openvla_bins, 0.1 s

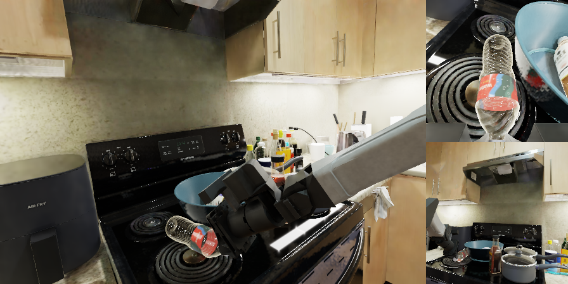R 30 247 481, -53 50 68, 60 -34 72, 19. Camera 368, -7 -99 -15

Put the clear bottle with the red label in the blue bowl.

122 124 118 128 127 128 0
